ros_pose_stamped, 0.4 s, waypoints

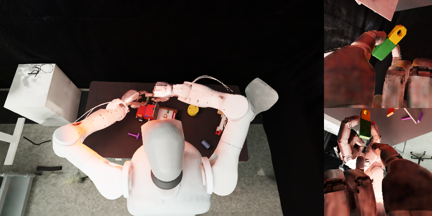R 458 68 288, 20 57 -80, -33 -73 -60, 23, tips -51 -77 196, -48 -108 196, -28 -77 96, -8 -81 90, 9 -89 81. L 478 89 223, 9 -78 -61, 96 -9 25, 19, tips -50 79 193, -50 108 194, -29 79 95, -10 81 92, 9 88 82. Camera -14 21 1248, 38 -2 -92, -5 -100 0
right_pose: {position: {x: 0.4579, y: 0.0677, z: 0.2884}, orientation: {x: -0.928, y: 0.192, z: -0.040, w: 0.316}}
right_gripper: {position: 0.0234}
right_thumb: {thumb_x: -0.0511, thumb_y: -0.0766, thumb_z: 0.1961}
right_index: {index_x: -0.0483, index_y: -0.1079, index_z: 0.1965}
right_middle: {middle_x: -0.0281, middle_y: -0.0767, middle_z: 0.0964}
right_ring: {ring_x: -0.0079, ring_y: -0.0811, ring_z: 0.0895}
right_little: {little_x: 0.0094, little_y: -0.0885, little_z: 0.0807}
left_pose: {position: {x: 0.4776, y: 0.0893, z: 0.2228}, orientation: {x: 0.697, y: 0.566, z: -0.237, w: 0.370}}
left_gripper: {position: 0.0195}
left_thumb: {thumb_x: -0.0496, thumb_y: 0.0793, thumb_z: 0.1929}
left_index: {index_x: -0.0499, index_y: 0.1084, index_z: 0.1940}
left_middle: {middle_x: -0.0287, middle_y: 0.0786, middle_z: 0.0952}
left_ring: {ring_x: -0.0098, ring_y: 0.0809, ring_z: 0.0917}
left_little: {little_x: 0.0086, little_y: 0.0876, little_z: 0.0817}

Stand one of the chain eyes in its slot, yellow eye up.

right_pose: {position: {x: 0.4826, y: 0.0568, z: 0.2900}, orientation: {x: -0.774, y: 0.354, z: 0.092, w: 0.517}}
right_gripper: {position: 0.0255}
right_thumb: {thumb_x: -0.0507, thumb_y: -0.0775, thumb_z: 0.1957}
right_index: {index_x: -0.0480, index_y: -0.1071, index_z: 0.1962}
left_pose: {position: {x: 0.4974, y: 0.1040, z: 0.2293}, orientation: {x: 0.487, y: 0.633, z: -0.426, w: 0.425}}
left_gripper: {position: 0.0048}
left_thumb: {thumb_x: -0.0496, thumb_y: 0.0792, thumb_z: 0.1929}
